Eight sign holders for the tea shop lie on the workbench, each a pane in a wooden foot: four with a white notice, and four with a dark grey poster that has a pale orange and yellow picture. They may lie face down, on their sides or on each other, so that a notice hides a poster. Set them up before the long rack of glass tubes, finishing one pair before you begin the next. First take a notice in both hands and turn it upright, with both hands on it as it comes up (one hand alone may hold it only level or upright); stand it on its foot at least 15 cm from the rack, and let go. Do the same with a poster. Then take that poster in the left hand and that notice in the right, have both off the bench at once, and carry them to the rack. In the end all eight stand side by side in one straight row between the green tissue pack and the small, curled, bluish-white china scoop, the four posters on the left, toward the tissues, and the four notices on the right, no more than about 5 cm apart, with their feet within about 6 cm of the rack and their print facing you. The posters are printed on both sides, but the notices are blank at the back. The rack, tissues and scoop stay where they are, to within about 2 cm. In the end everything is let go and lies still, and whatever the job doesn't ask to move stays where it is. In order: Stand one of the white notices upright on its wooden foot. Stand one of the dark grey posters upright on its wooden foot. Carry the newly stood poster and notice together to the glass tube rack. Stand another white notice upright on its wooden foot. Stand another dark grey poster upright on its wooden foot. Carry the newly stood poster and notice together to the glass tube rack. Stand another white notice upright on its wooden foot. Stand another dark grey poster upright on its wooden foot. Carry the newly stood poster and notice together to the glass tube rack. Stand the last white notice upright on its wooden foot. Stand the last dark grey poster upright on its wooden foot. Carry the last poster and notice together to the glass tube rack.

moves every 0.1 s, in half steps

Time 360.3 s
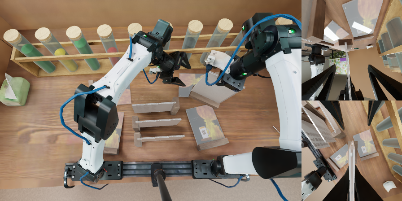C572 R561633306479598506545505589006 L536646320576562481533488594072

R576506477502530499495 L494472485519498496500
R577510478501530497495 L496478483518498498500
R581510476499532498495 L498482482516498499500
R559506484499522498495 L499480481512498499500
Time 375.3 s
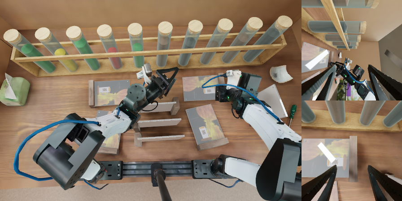C572 R586679320508581558599488502071 L525642320577503563501400503072

hold
hold
hold
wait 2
R501502504
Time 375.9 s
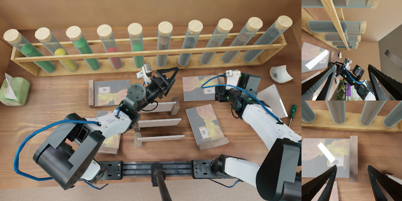C572 R586679320508581558599488503071 L525642320577503563501400503072

R501504509
R503514522503500501500
R503520532504500502500
R502518528
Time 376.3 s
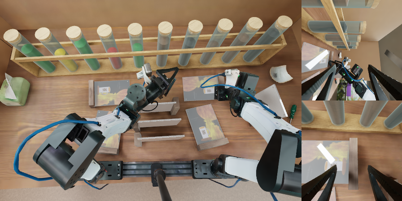C572 R586683323508580559599488502071 L525642320577503563501400503072

R501514523
R502508528
R502506530
R502502530
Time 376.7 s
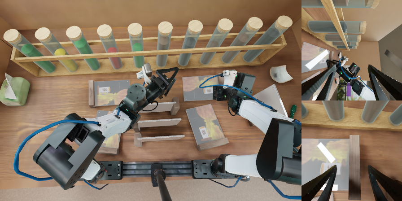C572 R586687324508581558599488503071 L525642320577503563501400503072

R502494530
R503492532507500500500
R503492532507500500500
R503494529
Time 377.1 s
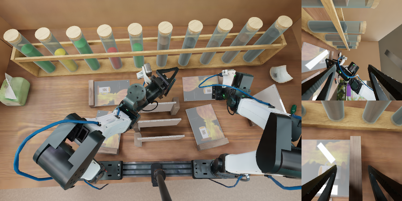C572 R586689326508581558599488503071 L525642320577503563501400503072

R504492527
R504494524
R504494519
R504494517
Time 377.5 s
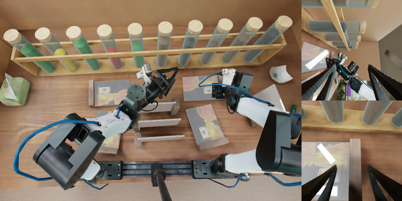C572 R586689327508580559599488503071 L525642320577503563501400503072

R503494515501500502460
R503494515503500501460
R505494514503502501460
R504496509500500500467
